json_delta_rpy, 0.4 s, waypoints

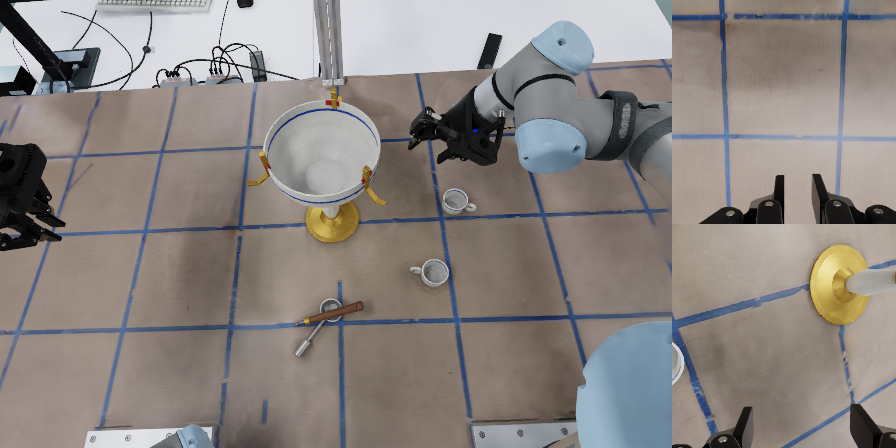R 622 -198 173, 13 44 -89, 23 86 46, 69. L 421 431 305, 0 0 -100, -100 0 0, 22. Camera 170 -36 814, 42 4 -91, -3 -100 -5

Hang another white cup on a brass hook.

{"right": {"position": {"x": -37.6, "y": -70.5, "z": -49.0}, "rotation": {"roll": -21.7, "pitch": 3.2, "yaw": 32.9}, "grip": 0.79}, "left": {"position": {"x": -0.1, "y": -0.1, "z": -0.4}, "rotation": {"roll": 0.1, "pitch": -0.1, "yaw": 0.1}}}
